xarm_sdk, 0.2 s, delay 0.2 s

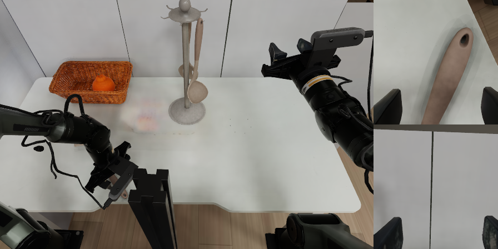R 346 -273 391, 99 13 0, 13 -99 3, 62. L 187 172 58, 0 -1 -100, -86 50 -1, 61. Camera -138 -34 711, 63 -1 -78, -1 -100 0
right.set_servo_cartesian([346.3, -273.1, 391.4, 85.1, -88.0, 102.6])
right.set_gripper_position(524)
left.set_servo_cartesian([187.2, 172.3, 58.1, -179.6, -0.7, -120.2])
left.set_gripper_position(519)

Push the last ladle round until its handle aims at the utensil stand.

right.set_servo_cartesian([344.9, -273.2, 386.0, 97.7, -88.2, 90.0])
right.set_gripper_position(526)
left.set_servo_cartesian([184.0, 171.2, 50.9, -181.1, -1.0, -120.2])
left.set_gripper_position(509)
